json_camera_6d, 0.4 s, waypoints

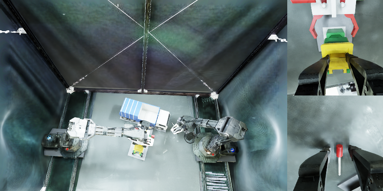R 254 258 1269, 0 49 87, -85 47 -26, 30. L -25 313 1089, -4 45 89, 96 26 -9, 30. Camera 1257, 3 -44 -90
{"right": {"position": [0.254, 0.258, 1.269], "rotation": [0.534, 0.738, -0.411, -0.845, 0.466, -0.262], "gripper": 0.030}, "left": {"position": [-0.025, 0.313, 1.089], "rotation": [0.276, -0.854, 0.441, 0.960, 0.264, -0.091], "gripper": 0.030}}

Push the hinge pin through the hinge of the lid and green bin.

{"right": {"position": [0.255, 0.260, 1.271], "rotation": [0.527, 0.742, -0.414, -0.850, 0.461, -0.255], "gripper": 0.022}, "left": {"position": [-0.025, 0.313, 1.089], "rotation": [0.278, -0.853, 0.442, 0.960, 0.267, -0.087], "gripper": 0.000}}
